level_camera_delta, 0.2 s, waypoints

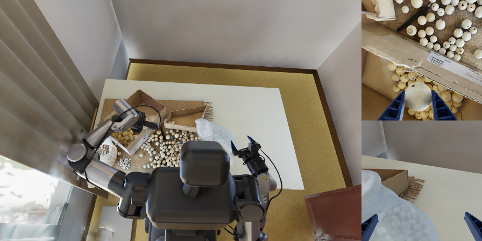R 356 1079 429, -27 28 92, 96 -2 29, 101. L -221 1062 508, 12 97 21, -25 23 -94, 29. Camera 1315, 1 89 46, 100 -1 0

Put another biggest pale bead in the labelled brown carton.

L495509526502488493493
